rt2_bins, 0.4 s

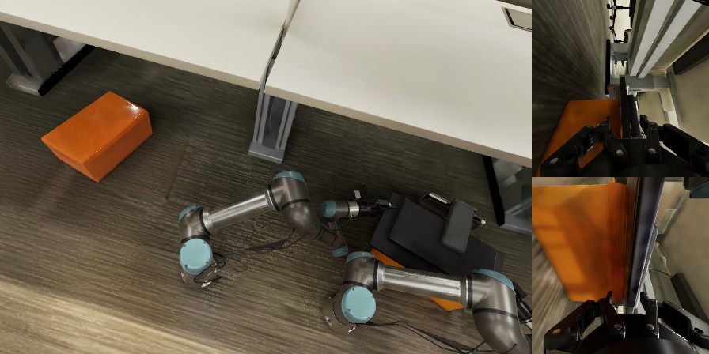R 284 -898 162, 80 61 1, -1 0 100, 61. L 472 -446 168, 29 -96 1, -2 1 100, 62. Camera -299 102 1289, 56 4 -83, 25 -96 12

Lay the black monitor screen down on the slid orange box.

0 128 126 128 129 128 128 61 128 128 128 128 129 128 61
